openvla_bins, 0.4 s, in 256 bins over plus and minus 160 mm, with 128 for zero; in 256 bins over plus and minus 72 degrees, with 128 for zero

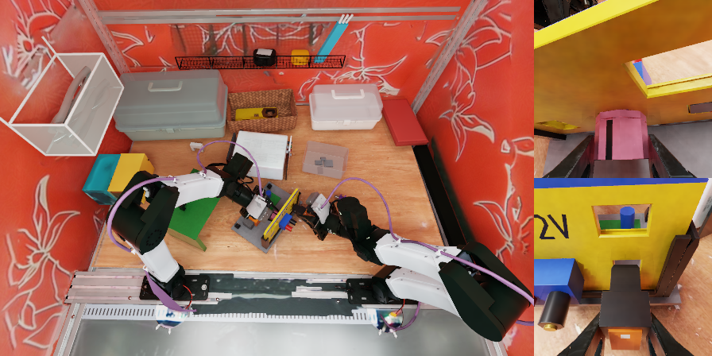R 119 114 842, -70 -18 69, 59 -70 41, 26. L 18 114 837, 79 52 33, -53 84 -6, 33. Camera 845, -2 -51 -86

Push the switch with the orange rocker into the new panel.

125 126 130 127 128 127 0 128 128 128 128 128 128 0
